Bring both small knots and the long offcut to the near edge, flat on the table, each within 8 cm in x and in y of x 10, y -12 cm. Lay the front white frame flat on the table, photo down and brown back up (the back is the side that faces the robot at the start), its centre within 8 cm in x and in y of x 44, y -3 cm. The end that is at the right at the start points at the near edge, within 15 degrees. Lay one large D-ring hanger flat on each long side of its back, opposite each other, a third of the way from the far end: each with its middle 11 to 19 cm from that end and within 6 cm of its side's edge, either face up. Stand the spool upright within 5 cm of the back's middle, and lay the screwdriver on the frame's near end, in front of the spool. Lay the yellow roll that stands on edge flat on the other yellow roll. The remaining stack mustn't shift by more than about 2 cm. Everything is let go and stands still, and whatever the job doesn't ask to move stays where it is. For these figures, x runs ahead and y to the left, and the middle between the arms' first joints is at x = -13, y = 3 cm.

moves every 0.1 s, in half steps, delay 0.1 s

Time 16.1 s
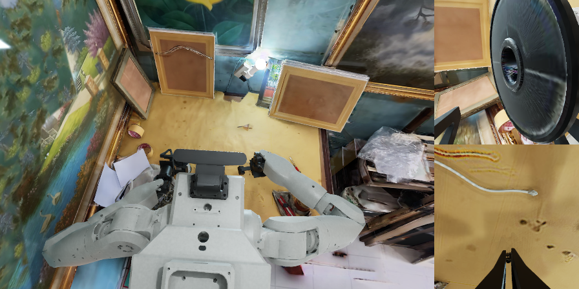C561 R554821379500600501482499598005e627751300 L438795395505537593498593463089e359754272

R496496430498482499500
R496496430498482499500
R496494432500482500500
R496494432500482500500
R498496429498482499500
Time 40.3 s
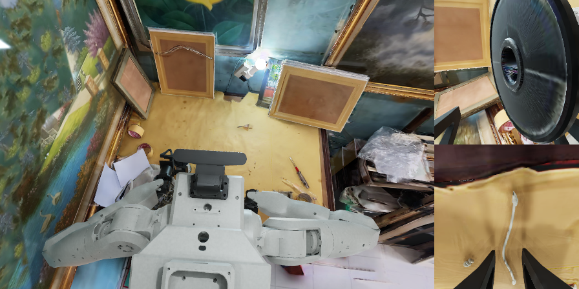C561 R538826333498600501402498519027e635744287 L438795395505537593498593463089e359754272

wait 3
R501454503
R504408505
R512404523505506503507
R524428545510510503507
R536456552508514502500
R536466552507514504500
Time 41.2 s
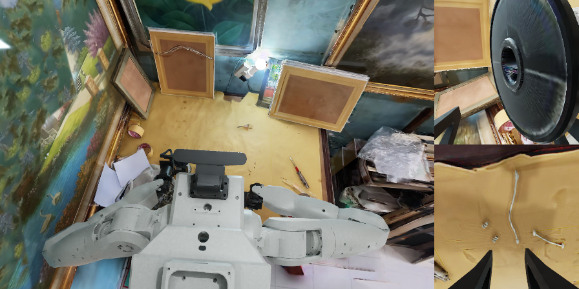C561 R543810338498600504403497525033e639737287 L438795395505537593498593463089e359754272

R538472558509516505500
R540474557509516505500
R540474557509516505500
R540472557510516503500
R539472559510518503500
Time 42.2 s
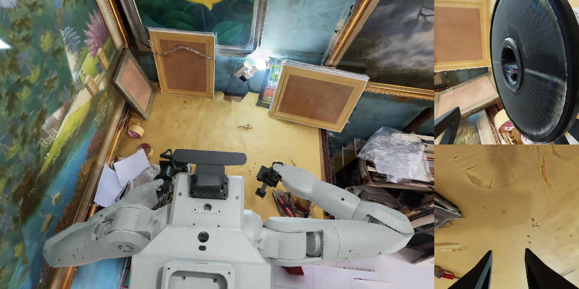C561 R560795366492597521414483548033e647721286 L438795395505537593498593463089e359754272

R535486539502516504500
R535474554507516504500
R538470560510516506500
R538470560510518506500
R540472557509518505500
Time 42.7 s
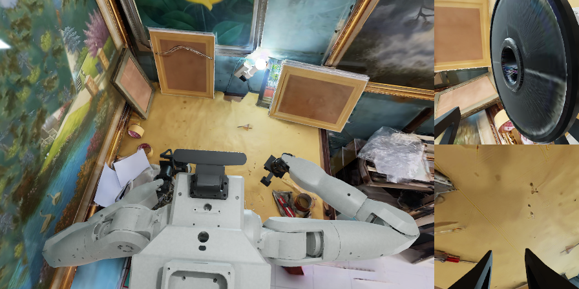C561 R570790379492596528424476560033e648717286 L438795395505537593498593463089e359754272

R538472558509516505500
R537472559509516505500
R538470560509516505500
R537470559510516506500
R535470558510516506500
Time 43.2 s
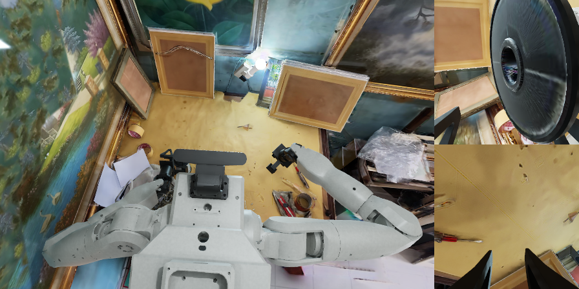C561 R580784392492593535434468568033e648715287 L438795395505537593498593463089e359754272

R536470557509516505500
R537470559509516505500
R535468563510516506500
R531470561509516508500
R529470560509516508500
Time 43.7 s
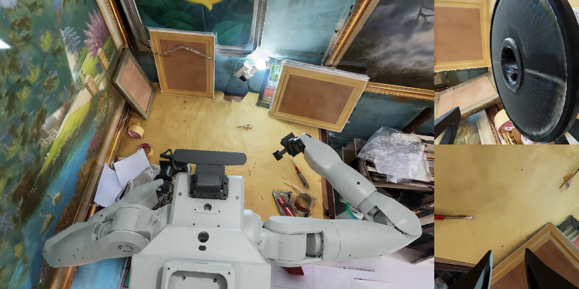C561 R590778406494590543446461575033e648716289 L438795395505537593498593463089e359754272

R531470561510516506500
R531470561510516506500
R529470560509516508500e488526521
R529470560509516508500e487528522
R528474559509516508500
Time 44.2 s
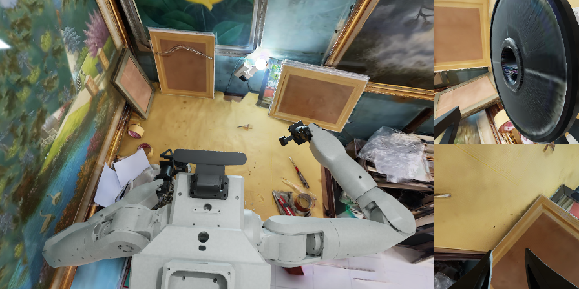C561 R600767422497585553459451577033e646719294 L438795395505537593498593463089e359754272

R527484551506514506500
R529476557508514507500
R528468561510516506500
R532462563512516507500
R530466562510516506500
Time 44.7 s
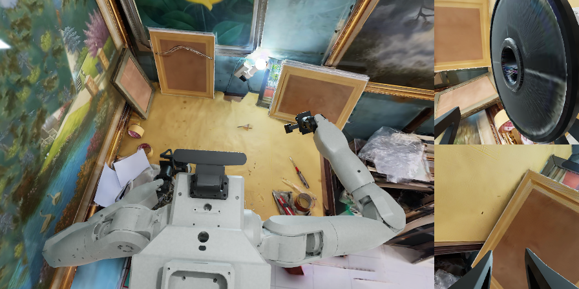C561 R609764433501583556472446579033e643724300 L438795395505537593498593463089e359754272

R531470561510516506500
R528468561510516506500
R529468560509514508500
R530466562510514506500
R530466562510516506500
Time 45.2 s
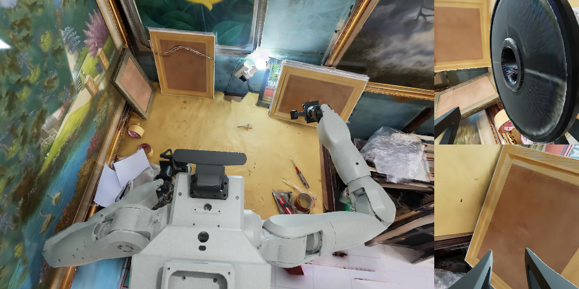C561 R619759447506579561486440579033e639727308 L438795395505537593498593463089e359754272

R528466561510516506500
R527466563510516506500
R530464562510516506500e468518549
R529464564512514507500
R526468562512514507500
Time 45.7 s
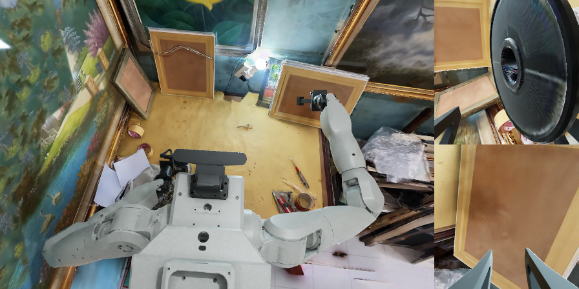C561 R629751461512574566501433574033e633730318 L438795395505537593498593463089e359754272

R527472560510516506500
R527468560510516506500
R527464563510514506500
R526464565509512505500
R526466565509512505500
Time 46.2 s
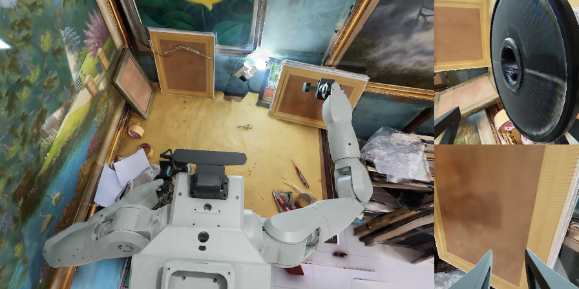C561 R639745474519570569514429569033e626730330 L438795395505537593498593463089e359754272

R517470564509508505500
R508476556505504503500
R504480547503502502500
R498484531
R496486526
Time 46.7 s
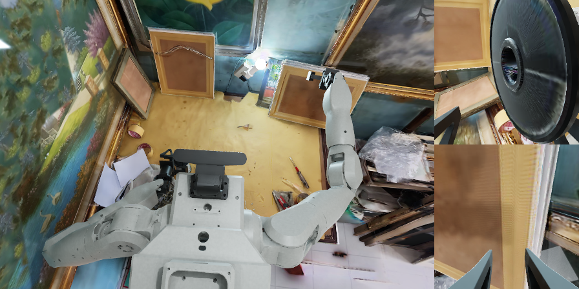C561 R643741485521568570520427565033e619727341 L438795395505537593498593463089e359754272

R499490525
R501490526
R494486525
R494486522
R494490522
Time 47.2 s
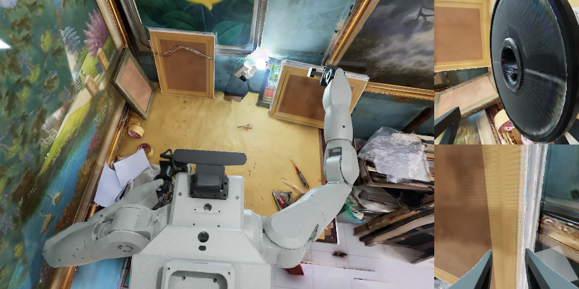C561 R645741489521568570520427565033e616725345 L438795395505537593498593463089e359754272

R497492521
R495490520
R493490515
R492490509
R491492507
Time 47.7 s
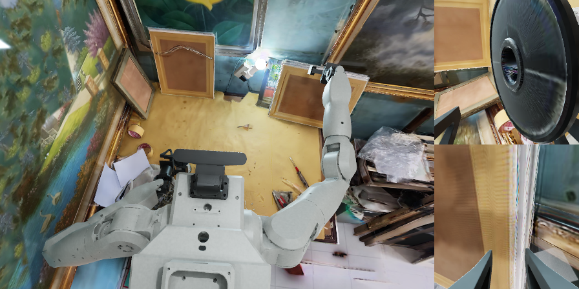C561 R645740492521568570520427565033e614723348 L438795395505537593498593463089e359754272

R492496505
R492494505
R492494505
R494496506
R495496504
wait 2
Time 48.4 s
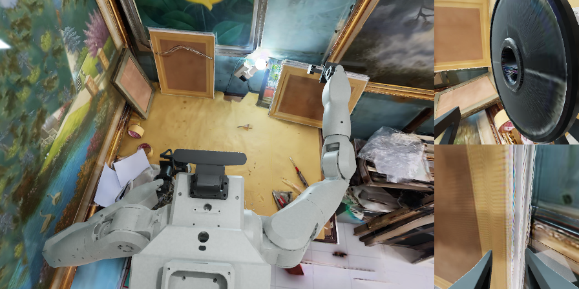C561 R645740493521568571519426565033e613723349 L438795395505537593498593463089e359754272

hold
R505512508499502502500
R510522515
R510526522
R504526524497500501500
R500520516
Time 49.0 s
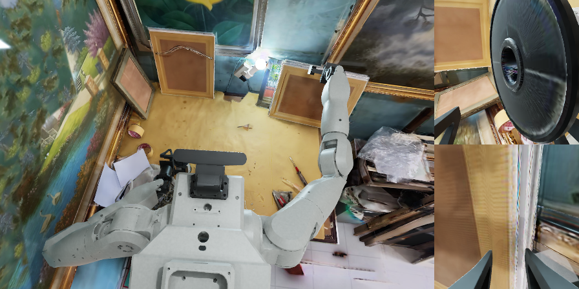C561 R647744495521568570520427565033e611722352 L438795395505537593498593463089e359754272

R497512510
R495512504
R500512500
R500516500
R498518499
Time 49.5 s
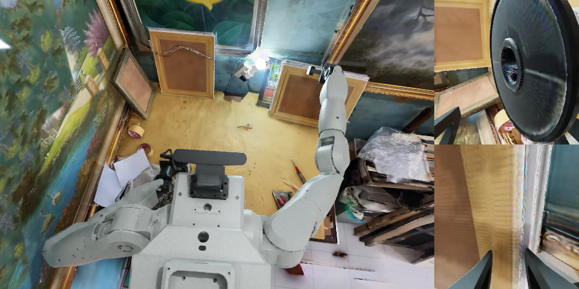C561 R647746497521568570520427565033e608722354 L438795395505537593498593463089e359754272

R496528495
R495536492
R497548486
R496554484
R493548473
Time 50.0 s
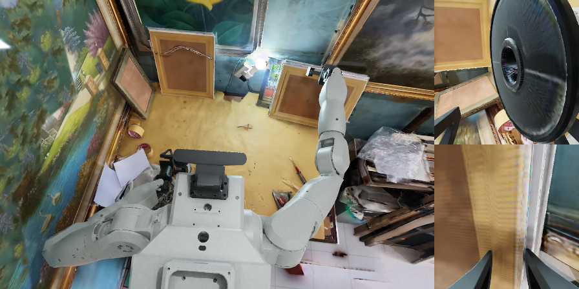C561 R647747497522566572519425563033e609723352 L438795395505537593498593463089e359754272

R489540463493500503500
R484534441489498507500
R481528428487498511500
R479530422488496509500
R481534423487498506500
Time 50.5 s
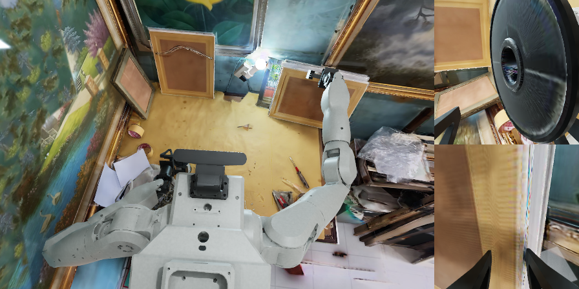C561 R644744487519566573520425562035e617728342 L438795395505537593498593463089e359754272

R479536422486498508500
R477536421488496509500
R477538421488496509500
R479540422486498508500
R477536421485498510500
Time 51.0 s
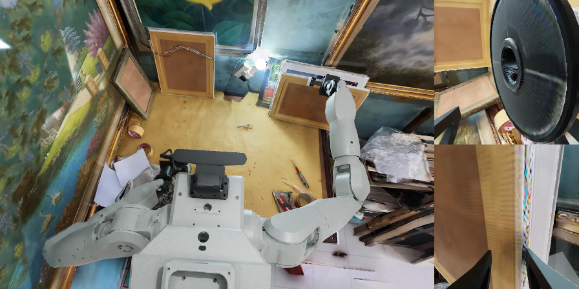C561 R639742472514568572522427565035e627731328 L438795395505537593498593463089e359754272

R476532423488496509500
R481520435488496509500
R484508446489496507500
R490490466490498505500
R499474483
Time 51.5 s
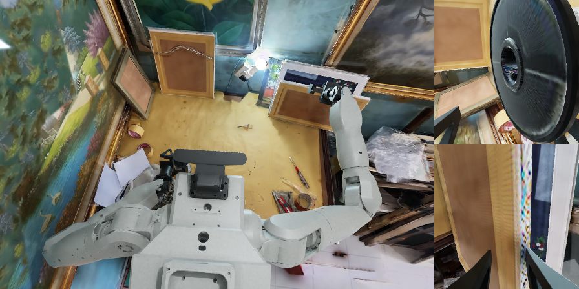C561 R635742459508574567524434571035e633731318 L438795395505537593498593463089e359754272

R500474496
R500486500
R500498500493496515500
R499502502488490528500
R502500504487488534500
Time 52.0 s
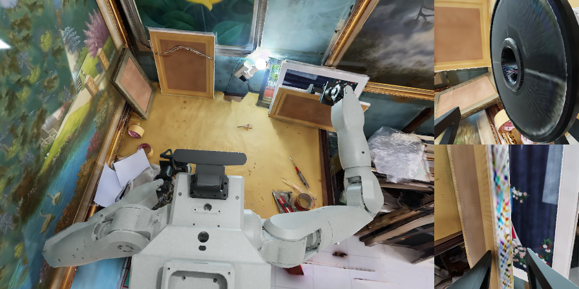C561 R634743457498580560527442577035e633729320 L438795395505537593498593463089e359754272

R501496510488488535500
R499498509486488536500
R498498508487488534500
R497498510487486534500
R495498509486486536500
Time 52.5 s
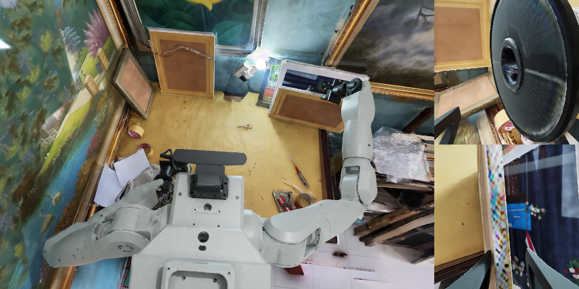C561 R635744457467582547532463587035e628727330 L438795395505537593498593463089e359754272

R496496511486488536500
R493494512487488534500
R493494512487488534500
R493492512487488537500
R495490513494494522466
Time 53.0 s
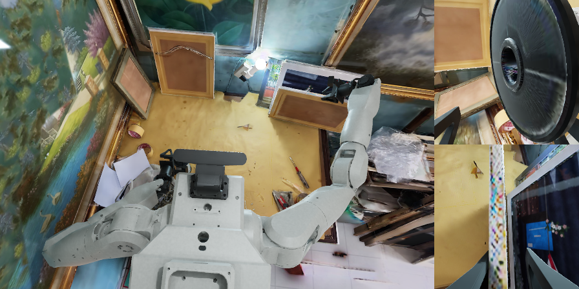C561 R635745457441575531529484594035e620722343 L438795395505537593498593463089e359754272

R495488513499498509466
R495490509503500502481
R499494502501502503486e508496495
R498498499499502502486
R498496499499502502486
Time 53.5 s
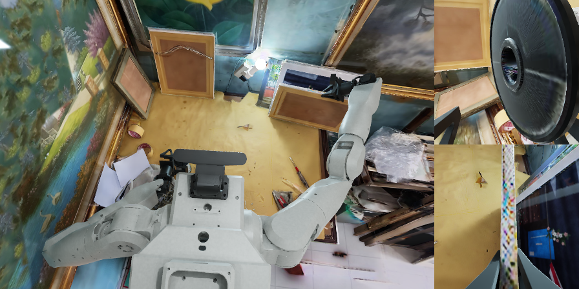C561 R634745459436571529528486595015e617717348 L438795395505537593498593463089e359754272

hold
hold
hold
hold
R497468501496500502490
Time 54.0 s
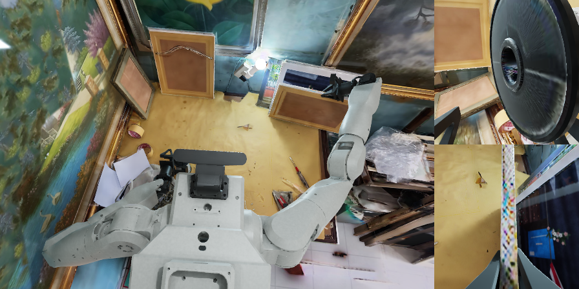C561 R634744459436571529529487595015e617717348 L438795395505537593498593463089e359754272

R496436502492500505490
R474426493492506505490
R450422491500510504490
R437434488507514504490e557530425
R436454478505514503490e559524421
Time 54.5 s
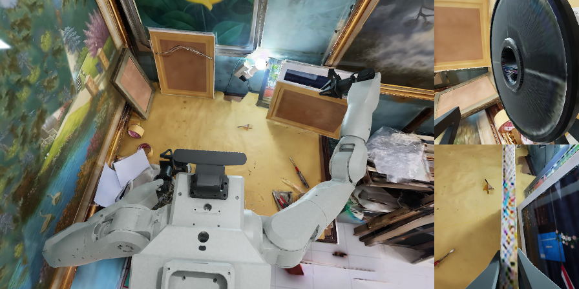C561 R625737458436572529537496593015e621720343 L438795395505537593498593463089e359754272

R445464467503514499490
R448464466503516499490
R441462474503516502490
R432462478505514503490
R427462477505512503490e522508460
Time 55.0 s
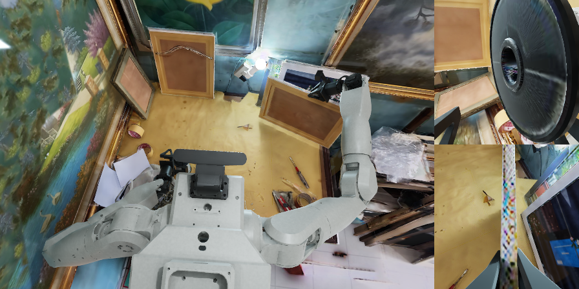C561 R612736451442573535552500586015e629726329 L438795395505537593498593463089e359754272

R427464477505512503490e517508464
R433466479505514503490
R436466482506516501490
R430468484506516501490
R424470482505514503490
